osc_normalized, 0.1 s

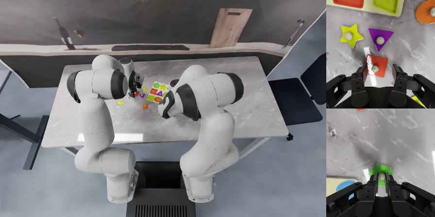R 389 -98 26, 0 0 -100, -96 29 0, 12. L 562 189 22, 0 0 -100, -98 18 0, 46. Camera -198 -43 1121, 49 2 -87, -1 -100 -2

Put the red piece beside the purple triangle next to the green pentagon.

[0.000, 0.000, 0.000, 0.000, 0.000, 0.000, 0.21, -0.002, 0.000, -0.001, 0.000, 0.000, 0.000, 0.86]
